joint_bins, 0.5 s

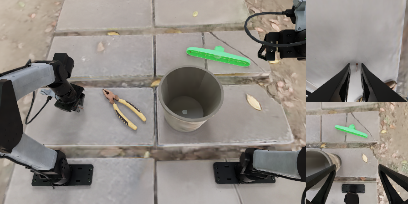R joints -12 76 95 -83 -6 -11, 273 -346 304, 46 2 -89, 2 -100 -1, 98. L joints -1 92 51 -49 2 -70, 255 297 8, 0 -4 -100, 93 -36 2, 27. Camera -91 8 712, 46 -1 -89, -1 -100 1

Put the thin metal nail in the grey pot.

128 128 128 128 128 128 255 128 128 128 128 128 128 0
